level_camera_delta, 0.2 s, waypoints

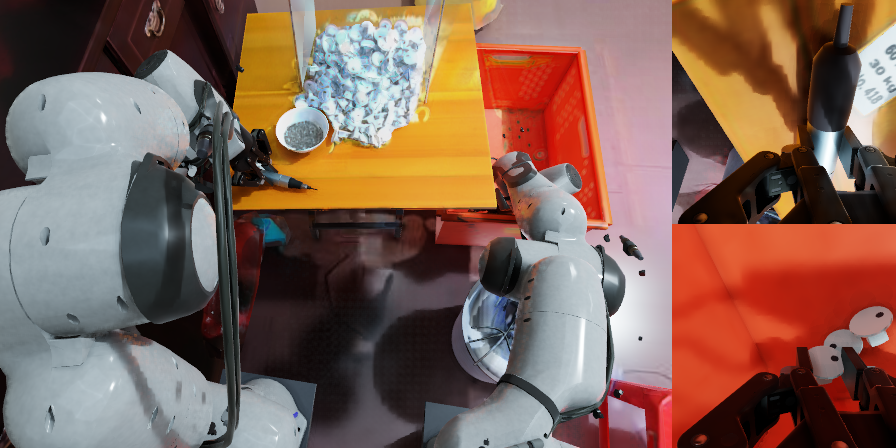R 346 1233 532, -48 87 9, 73 46 -51, 29. L -206 800 452, 34 94 -5, 31 -6 95, 26. Camera 1310, -7 92 38, 100 7 0

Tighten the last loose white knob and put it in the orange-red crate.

R503502501500499500471 L503500500499498498474
